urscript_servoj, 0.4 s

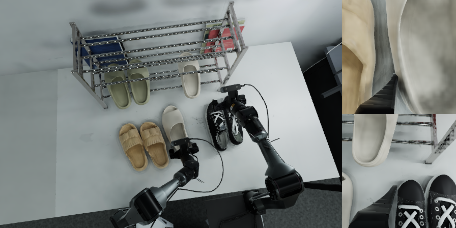R joints 9 102 -79 -2 34 7, 469 -226 168, 59 5 -81, 7 -100 -1, 99. L joints -60 118 -71 50 45 -105, 300 -2 18, 56 8 -83, 12 -99 -1, 88. Camera 171 65 1105, 27 -3 -96, -14 -99 0
servoj([0.1565, 1.7725, -1.3875, -0.0313, 0.5946, 0.1140]) # right
rq_move(2) # right
servoj([-1.0556, 2.0551, -1.2305, 0.8771, 0.7880, -1.8362]) # left
rq_move(31) # left

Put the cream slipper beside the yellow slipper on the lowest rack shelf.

rq_move(0) # right
servoj([-1.0480, 2.0099, -1.2606, 0.8243, 0.8335, -1.7516]) # left
rq_move(135) # left
